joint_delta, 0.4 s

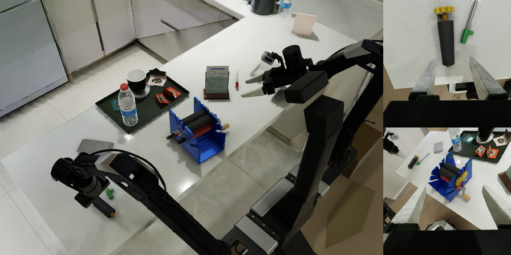R joints 20 82 -35 -23 19 6, 324 -148 271, 68 61 -41, 55 -79 -27, 98. L joints 21 133 -106 52 -14 13, 424 457 106, 22 -17 -96, 11 -97 20, 56. Camera -235 649 1148, 48 -45 -75, -69 -73 0

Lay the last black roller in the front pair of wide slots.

R500500500500500500501 L507508486508498498501
